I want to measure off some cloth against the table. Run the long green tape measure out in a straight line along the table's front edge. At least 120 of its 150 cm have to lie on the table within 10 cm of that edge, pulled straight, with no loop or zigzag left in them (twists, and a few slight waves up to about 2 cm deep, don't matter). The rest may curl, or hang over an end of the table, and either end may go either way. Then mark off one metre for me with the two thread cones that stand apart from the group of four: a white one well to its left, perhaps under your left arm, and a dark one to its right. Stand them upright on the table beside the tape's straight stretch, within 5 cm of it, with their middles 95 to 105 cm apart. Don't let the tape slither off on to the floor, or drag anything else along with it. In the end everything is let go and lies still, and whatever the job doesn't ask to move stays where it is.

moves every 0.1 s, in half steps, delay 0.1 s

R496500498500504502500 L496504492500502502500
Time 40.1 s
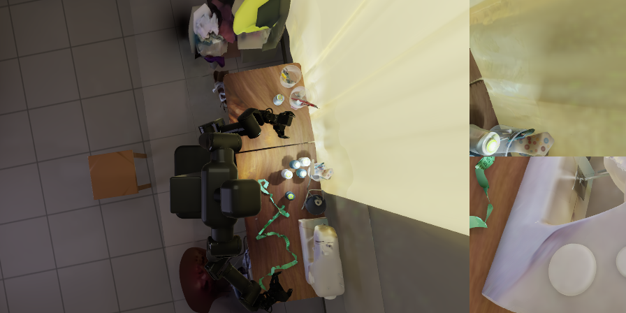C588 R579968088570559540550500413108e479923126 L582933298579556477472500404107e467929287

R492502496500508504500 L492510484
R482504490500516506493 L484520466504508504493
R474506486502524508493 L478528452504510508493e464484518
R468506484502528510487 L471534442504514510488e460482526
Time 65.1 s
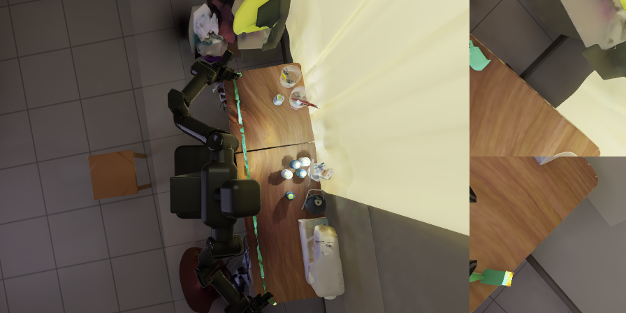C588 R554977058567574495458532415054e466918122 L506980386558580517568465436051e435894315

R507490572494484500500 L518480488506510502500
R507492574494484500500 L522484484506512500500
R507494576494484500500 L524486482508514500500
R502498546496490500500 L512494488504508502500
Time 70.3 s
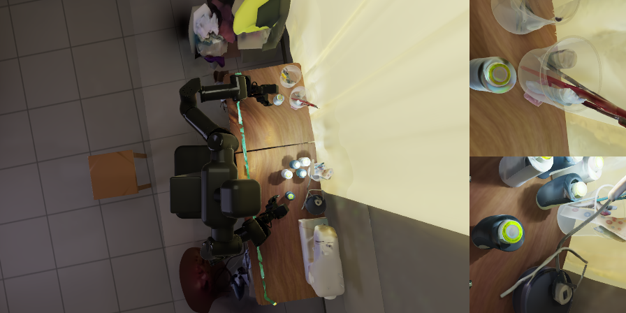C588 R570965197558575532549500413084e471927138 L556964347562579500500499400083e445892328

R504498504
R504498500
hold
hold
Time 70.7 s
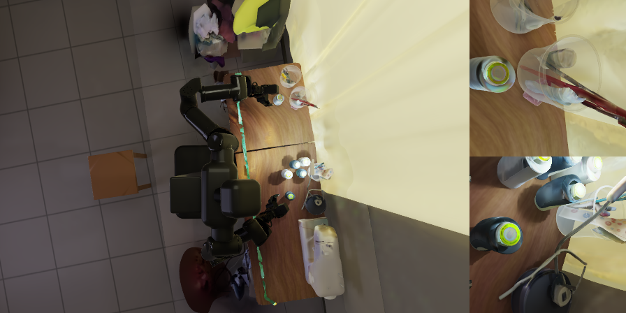C588 R570965198558575532549500413084e473927137 L556964347562579500500500400083e446892328

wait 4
R514516508 L512518502
R528534514 L526536502
R534546520500498500495 L534548502500500500495
R534544522500498500495 L534546502500500500495
R528538518 L530540500
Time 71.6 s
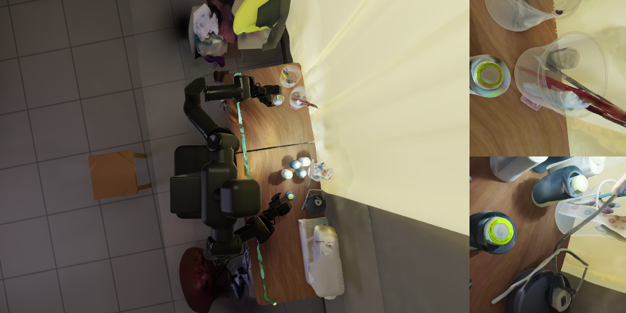C588 R576972200558575532549499413082e477928138 L561971348561579500501500400081e451895330

R522530516 L526532500
R518524514 L520526500
R514518512 L516520502
R512514510 L514516502
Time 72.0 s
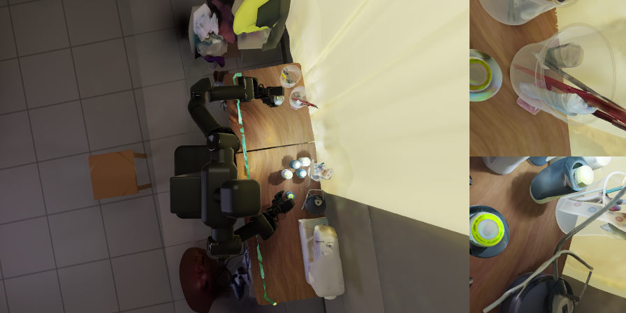C588 R581978202558575532549499413080e481929140 L566977348561579500501499400079e456898331

R510512508 L512512502
R508510508e516500494 L508510500
R506508508e514498492 L508508500
R506508504 L508508502
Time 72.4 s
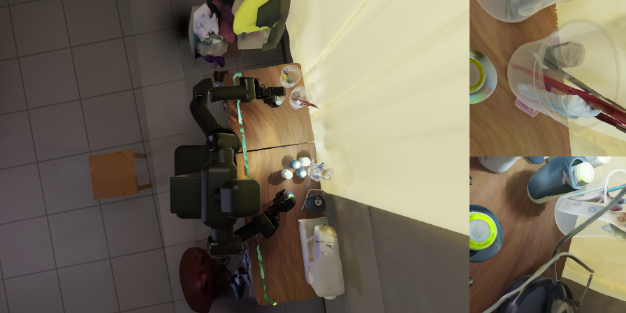C588 R582980204558575533549500413080e483929140 L567980348561579500501499400079e459900331

R506508506 L508508502
R506508506 L506508502
R504504504 L504506500
R502502504500500500460 L502502500500502498460
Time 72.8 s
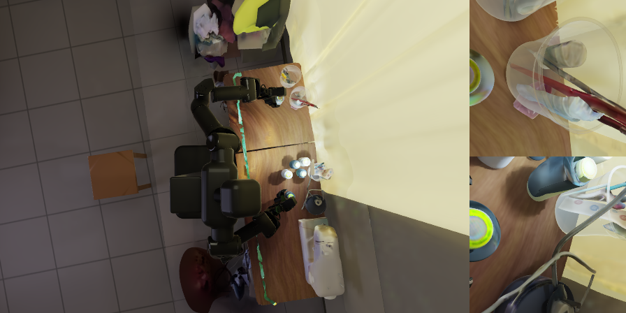C588 R584982204558575532549499413080e485929140 L569982348561579500501499400079e460901331

R500500504500500500460 L502500500500502498460
R498500504500500500460 L500500500500500500460
R498498502500500500460 L500500500500500500460
R498500502500500500460 L500500500500500500460
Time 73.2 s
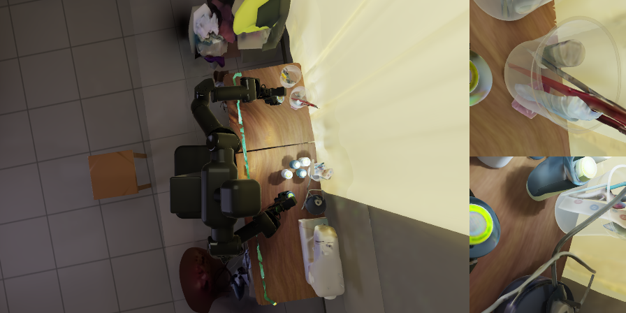C588 R584982204558575532549499413046e485929140 L569982348562578500500499400048e460901331

R500500502500500500460 L498500500500500500460
R500500502500500500460 L500500500500500500460
hold
hold
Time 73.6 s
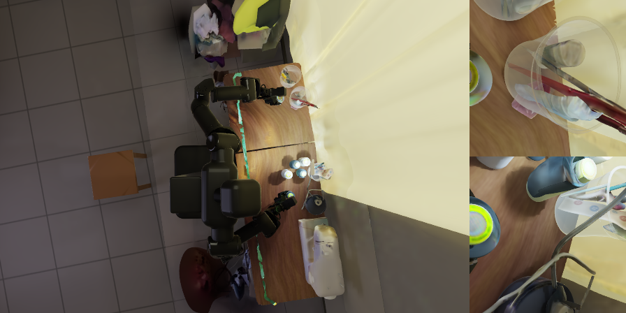C588 R584982204558575532549499413046e485929140 L569982348562578500500499400048e460900331

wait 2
R498490492 L494490500
R496482486 L486482498
R492474460502502500490 L478472498
R483472440500506500490 L470470498
R490482452 L478480498
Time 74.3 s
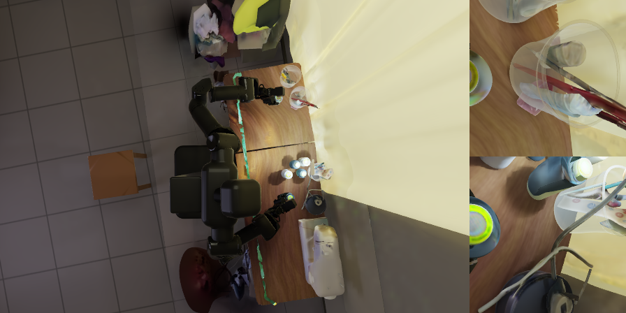C588 R582977198558575531548499412046e482928137 L565978348562579500500500400048e456898330

R488490454500506500490 L480488498
R481492440502506500490 L478490496
R479494424500508500490 L472488498
R486496452 L482492498
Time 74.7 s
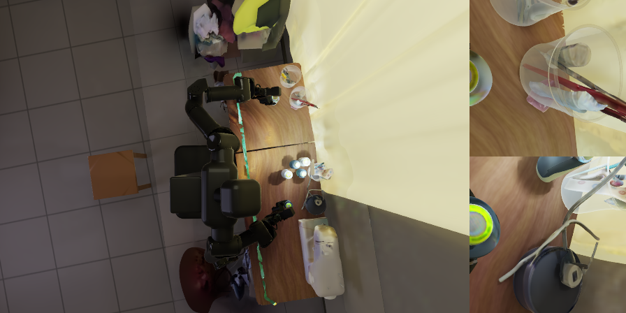C588 R579976189559575529545500411046e477926133 L560976347561579500500499400048e452896329

R486498452500506500490 L484494500
R483498442500506498490 L480496498
R479500422498510500490 L474496498
R484500450500506500490 L482496498
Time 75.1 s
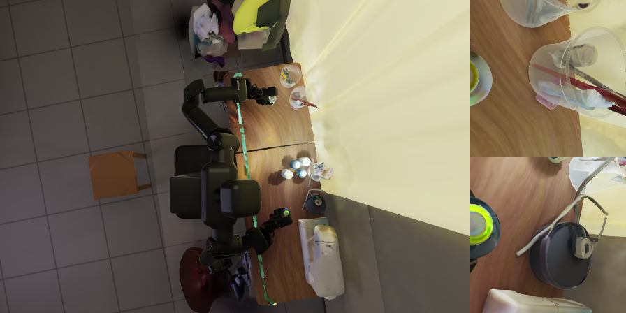C588 R576976178561575526540499409046e470922128 L556976347561579500500499400048e448895328

R486500448500506500490 L484496498
R481500438500508500490 L480496498
R479500422500510500490 L474496498
R484500448 L482496500
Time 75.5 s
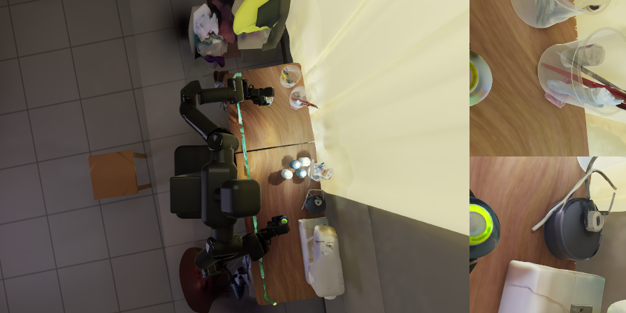C588 R573976167562575523536500407046e463918124 L551976347561579499500499400048e444893326

R484500446498506500490 L484496498e484500484
R481498438500506500490 L480496498e480500482
R477498426500508500490 L474496498
R484500446498506500490e472486500 L484496500
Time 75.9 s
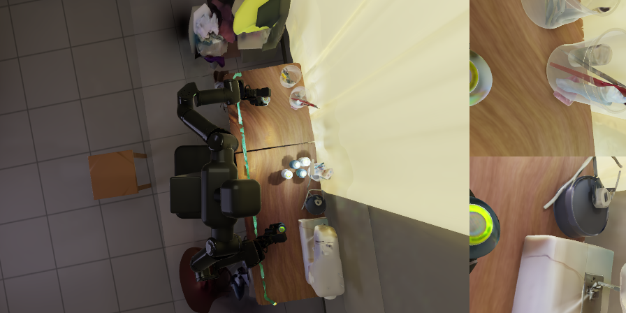C588 R570975155564574521531500405046e457914122 L547976346561579499500499400048e441893323

R484502446498506502490e474488504 L484496498
R481500438500508500490 L480494498
R479498422500510500490 L472496498
R482502448500508502490 L482496500
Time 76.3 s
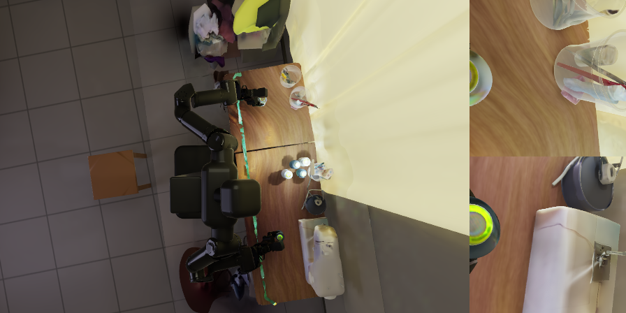C588 R567975144564574518527499404046e451910121 L542976346561579499500499400048e437891321

R486502446498508500490 L482496498
R481500438500508500490 L480496498
R477502422500510500490 L472498498
R486500448500506500490 L482496500
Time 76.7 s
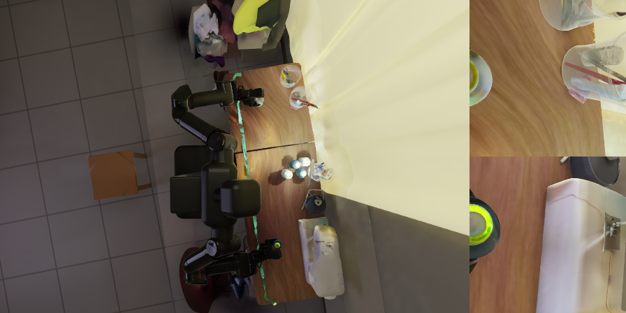C588 R563975132565575514522499402046e447907121 L537976345561579499500499400048e434889319

R484500448500506502490 L484496500
R481498438500508500490 L480494498
R477500420498510500490 L472496498
R484500448500506500490 L482498498
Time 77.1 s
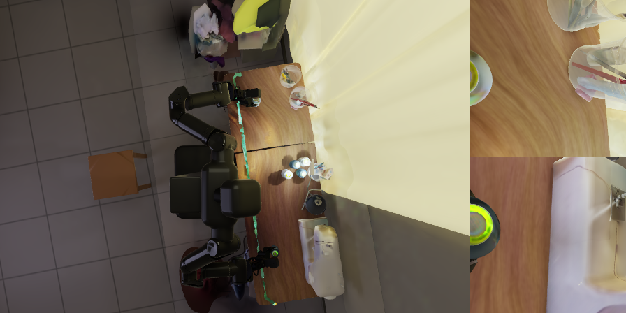C588 R560975121566575511517499401046e444904121 L533976345562579499500499400048e431887317

R486502448500506500490 L482500498
R483504440500508500490 L478502498
R479506430498508500490 L472506496
R486504452500506500490 L480504498e490502482
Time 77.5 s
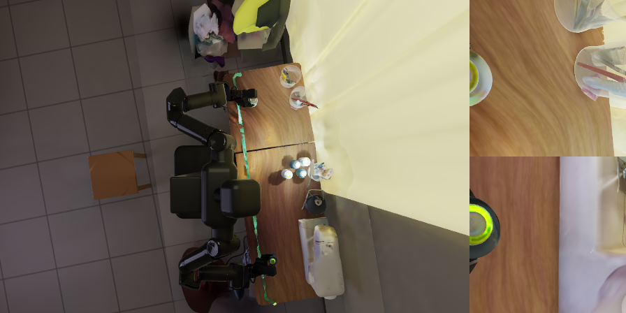C588 R557976110566575508512499401046e442902120 L529976345562579500500500400048e429885314

R488508462 L482508498e492506484
R492510466 L486510500
R492510466500504500490e502506506 L486512498
R494508472e502508508 L488510498
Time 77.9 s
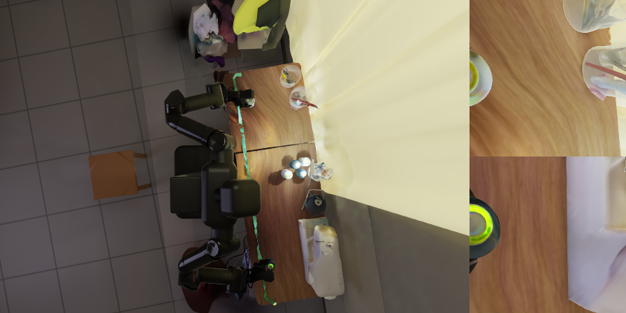C588 R554978102566575506510500400046e442901120 L525978344562579500500500400048e427885312

R498504480 L490508498
R500502482 L492506500
R502502486 L492508498
R502504490 L494508498
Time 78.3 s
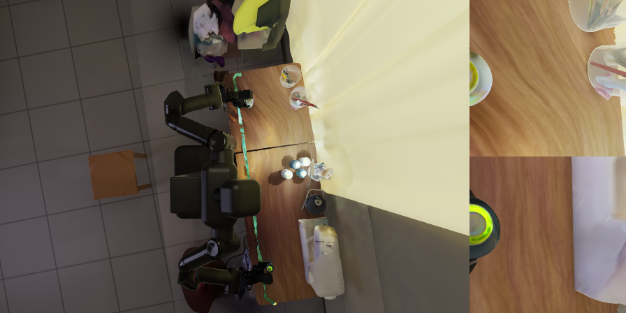C588 R553980099566575506508500400046e442902121 L523980344562579500500500400048e427885311

R502504492 L494508498
R502506492 L494508500
R502506492 L496508500
R502504496 L498506498
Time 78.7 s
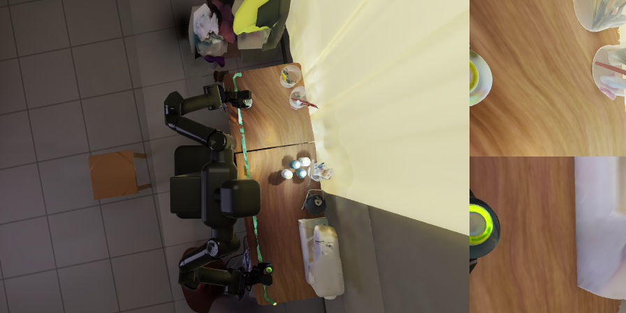C588 R552981097566575505508500400046e443903121 L522981344562579500500500400048e427886310

hold
hold
hold
hold
R500500500500502500535 L500502498500500500534
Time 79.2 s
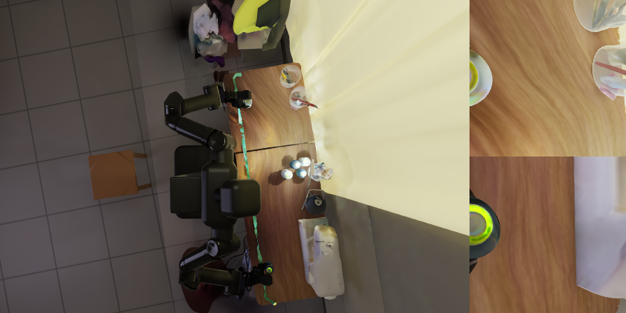C588 R553982097566575505509500400046e443903121 L522981344562578500500500400048e427886310

R500500500500502500535 L498502498500500500534
R500500500500500500531 L498500500500500500530
R502498500500500500512 L500498504500500500511
hold
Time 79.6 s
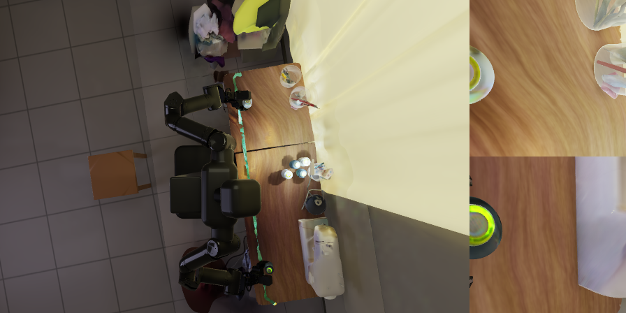C588 R553982097566575505508500400079e443903121 L521982344562579499500499400080e427886310

hold
hold
hold
R496490498 L498492500
R492484498 L492484500
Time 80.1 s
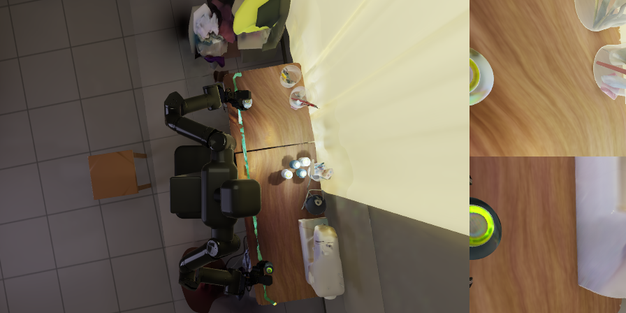C588 R553981097566575505508500400080e442902121 L521981344562579500500499400080e426885310

R480468496 L484464498
R470456498 L476452498
R462440494 L468436500
R458432494 L464428500
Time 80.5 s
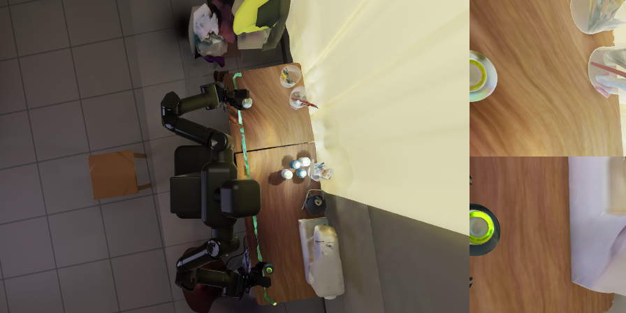C588 R549974097566575505508500400080e439899121 L518974344562578499500499400080e423880308

R460436492 L466432502
R464446494 L470440502
R472462496 L478458500
R480476496 L484472500e494458500
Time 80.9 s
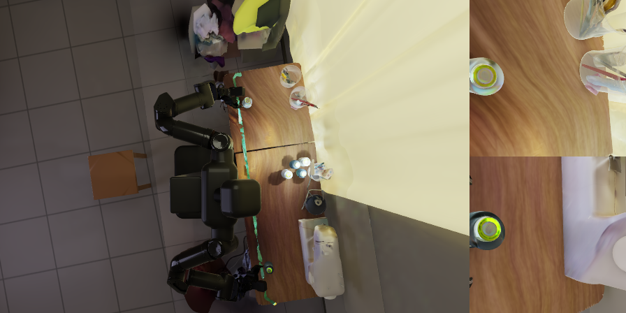C588 R543962096566575505508500400080e432892123 L512962344562579499500499400080e418870304

R488490498 L494486498e498472508
R494498498 L496496500
hold
hold
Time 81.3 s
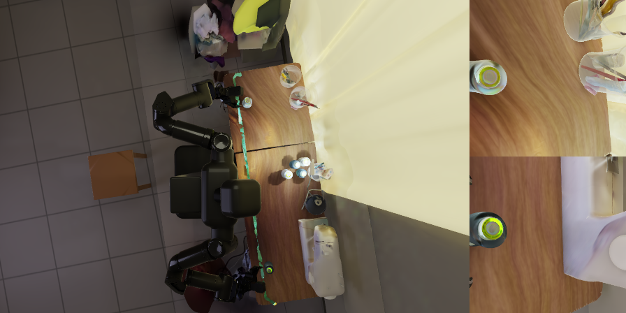C588 R542960096566575505508499400080e430890124 L510959344562579499500499400080e418865304

hold
hold
hold
hold
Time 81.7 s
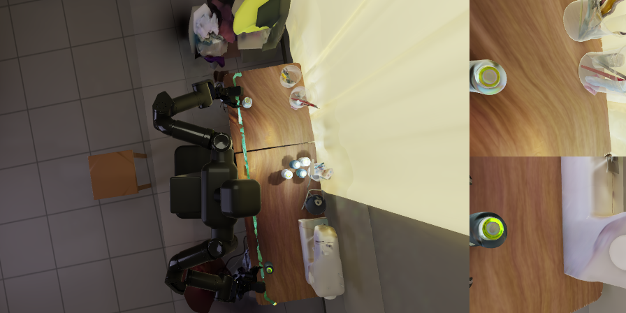C588 R541960096566575505508499400080e430890124 L510959344562579499500499400080e418865304

hold
hold
hold
hold
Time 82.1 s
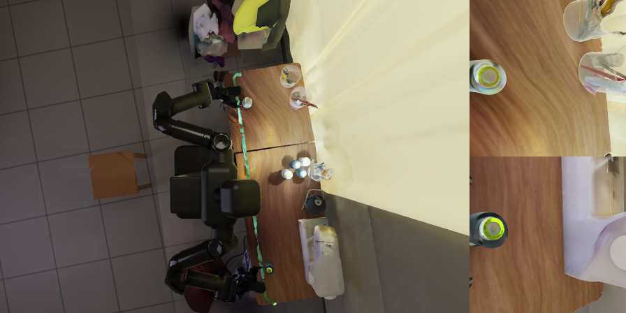C588 R541960096566575505508500400080e430890124 L510959344562579499500499400080e418865304

hold
hold
hold
hold
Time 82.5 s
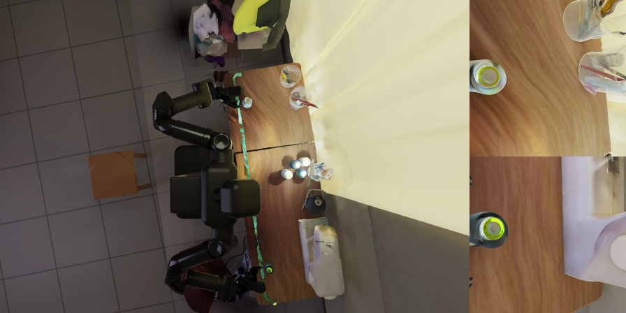C588 R541960096566575505508500400080e430890124 L510959344562579499500499400080e418865304

done
